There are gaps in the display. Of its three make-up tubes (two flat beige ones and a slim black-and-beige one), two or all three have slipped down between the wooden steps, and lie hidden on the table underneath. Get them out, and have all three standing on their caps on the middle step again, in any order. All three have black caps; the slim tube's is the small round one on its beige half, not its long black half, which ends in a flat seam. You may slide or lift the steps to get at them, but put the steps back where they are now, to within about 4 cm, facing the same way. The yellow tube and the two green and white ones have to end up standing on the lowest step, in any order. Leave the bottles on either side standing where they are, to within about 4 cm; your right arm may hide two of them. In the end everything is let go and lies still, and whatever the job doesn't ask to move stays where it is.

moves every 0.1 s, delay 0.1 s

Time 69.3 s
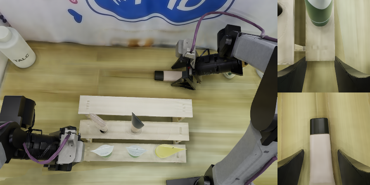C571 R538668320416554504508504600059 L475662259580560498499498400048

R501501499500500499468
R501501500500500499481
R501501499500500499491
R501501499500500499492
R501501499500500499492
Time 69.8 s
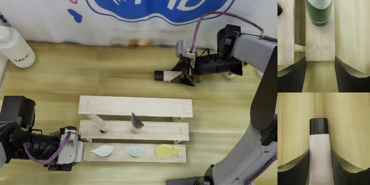C571 R538668320416554504508504600036 L475662259580560498499498400048

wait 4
R501496498
R501491498499501500490
R501480498497504500490
R501470497495507500490
R500461497493512500490
R499454499492516502490
R497453497489519504490
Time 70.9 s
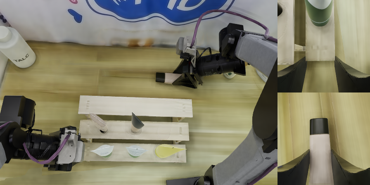C571 R539662316418556506518516597036 L475662259580560498499498400048

R497455495487520505490
R497456494485521505490
R497455494485521505490
R497455494485522505490
R497456493485522505490
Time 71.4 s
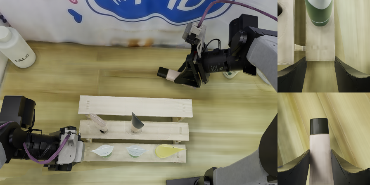C571 R538650312419557514541536584036 L475662259580560498499498400048

R495456491485522505490
R493456489485522506490
R487455486486523506490
R481455483487523507490
R477455482488524508490
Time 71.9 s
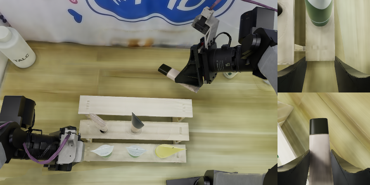C571 R535638306423560524560553560035 L475662259580560498499498400048

R476455481488525508490
R476456480487525509490
R476457480486525509490
R477458481486526509490
R478459482487526508490
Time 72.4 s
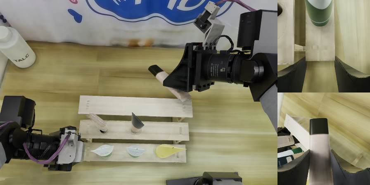C571 R525625297429560535570565530035 L475662259580560498499498400048

R483464484486525506490
R489469486485524504490
R498477490484522501490
R504478495487520500490
R507481497488517498490
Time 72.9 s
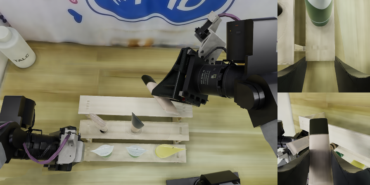C571 R521621288438570535573568494035 L475662259580560498499498400048

R508484497488515498490
R508486498487513497490
R508488498487512497490
R508489499487512497490
R509489500488513497490
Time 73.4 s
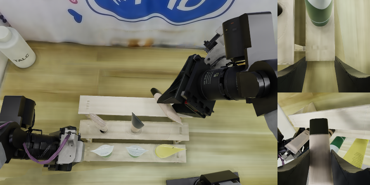C571 R525622281451584521574553458035 L475662259580560498499498400048

R509490500488513497490
R510490500487513498490
R510491500487513498490
R510492500487513497490
R509493500487513497490
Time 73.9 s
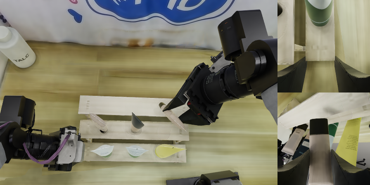C571 R528624275459591501568531434035 L475662259580560498499498400048

R509493500487513497490
R510494500487513497490
R510495500487513497490
R508498501487512498490
R507500501487512499490
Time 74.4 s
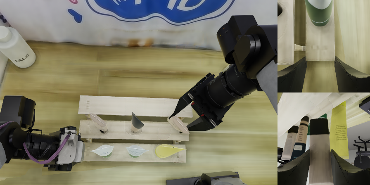C571 R532626270464591481558505419035 L475662259580560498499498400048

R503505503490509502490
R500508504493506504490
R497509504495504506490
R496506505497503507490
R495502506499503507490
